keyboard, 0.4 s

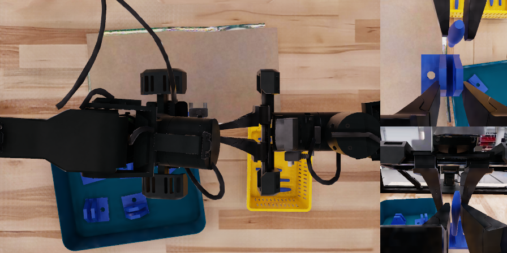R 41 664 -27, -100 5 -1, -1 -1 100, 8. L -11 697 -28, 33 94 1, 1 0 -100, 20. Camera 857, 0 100 -3, 100 0 0

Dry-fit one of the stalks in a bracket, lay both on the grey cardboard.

R> d105 f8 w26 k2 e3 l13 x8 L> d40 f45 w49 x11
